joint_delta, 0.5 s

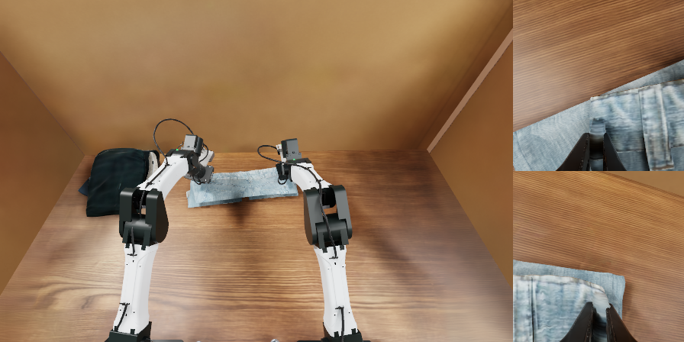R joints 8 142 112 -22 7 -9, 618 -175 52, 64 -3 -77, 19 -96 19, 9. L joints -8 146 126 -46 2 8, 582 164 47, 40 -9 -91, -27 -96 -2, 9. Camera -41 -67 838, 64 2 -77, 1 -100 -3

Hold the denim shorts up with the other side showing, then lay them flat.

R500428386591512503491 L494409377589487507491
